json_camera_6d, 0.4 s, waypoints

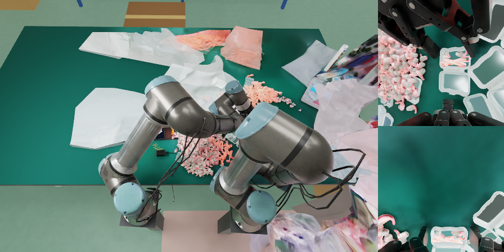R 353 80 1184, 11 9 99, -96 -25 13, 63. L 373 -1 1213, 53 60 60, -79 11 60, 0. Camera 1078, 2 -49 -87
{"right": {"position": [0.353, 0.080, 1.184], "rotation": [-0.263, 0.963, -0.062, -0.959, -0.253, 0.131], "gripper": 0.063}, "left": {"position": [0.373, -0.001, 1.213], "rotation": [-0.293, 0.792, -0.536, -0.793, 0.112, 0.598], "gripper": 0.000}}

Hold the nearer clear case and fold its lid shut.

{"right": {"position": [0.353, 0.080, 1.184], "rotation": [-0.264, 0.963, -0.062, -0.958, -0.254, 0.131], "gripper": 0.056}, "left": {"position": [0.373, 0.003, 1.219], "rotation": [-0.291, 0.793, -0.536, -0.795, 0.112, 0.597], "gripper": 0.000}}
